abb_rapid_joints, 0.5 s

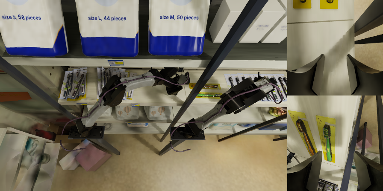R joints -62 109 82 -55 -15 29, 218 -592 85, 28 0 -96, -96 1 -28, 59. L joints -60 140 121 -26 23 21, 263 -250 84, -1 -75 -66, -100 1 0, 42. Camera -197 -26 898, 46 -1 -89, 1 -100 2
T_ROB_R: MoveAbsJ [-62.0,108.7,81.7,-55.2,-14.6,29.5], vmax, fine, tool0;
T_ROB_R: g_MoveTo 59.4;
T_ROB_L: MoveAbsJ [-60.0,140.3,121.2,-26.2,22.8,21.1], vmax, fine, tool0;
T_ROB_L: g_MoveTo 42.3;

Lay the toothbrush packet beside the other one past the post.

T_ROB_R: MoveAbsJ [-62.0,108.7,81.7,-55.6,-14.7,29.4], vmax, fine, tool0;
T_ROB_R: g_MoveTo 60.2;
